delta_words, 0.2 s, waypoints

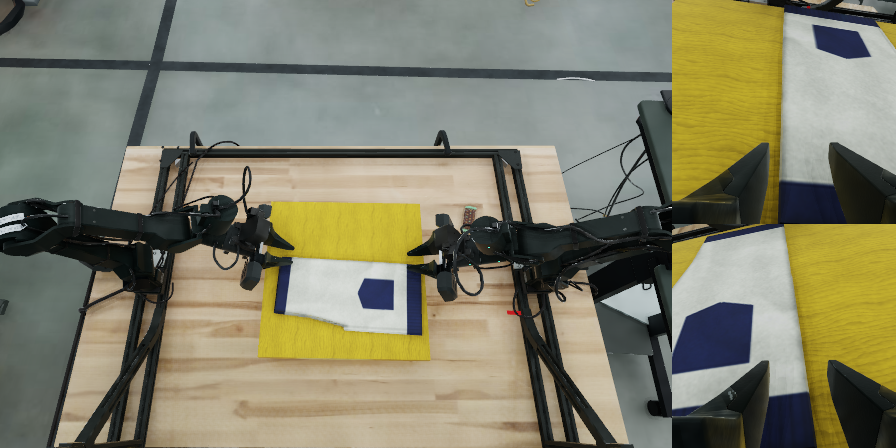R 164 897 317, -89 46 2, 11 17 98, 31. L -109 897 331, 89 45 -12, -5 -16 -99, 31. Camera 1041, 0 91 41, 100 0 0

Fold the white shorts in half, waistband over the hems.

R right 1 up 13 near 1 tipnear 4 cw 7 tipright 5 open 1 L left 2 up 11 tipaway 0 open 1
